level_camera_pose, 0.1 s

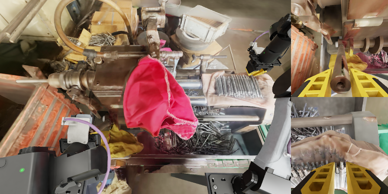R 502 508 401, 2 100 -7, 100 -3 -4, 15. L -189 457 103, -2 74 67, 100 5 -2, 26. Camera 539, -1 88 48, 100 1 0
R625627350502600493600497496015 L453614276498574567600505498026

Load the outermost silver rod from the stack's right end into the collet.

R626628351502600493600497496014 L453614276498574567600505498000
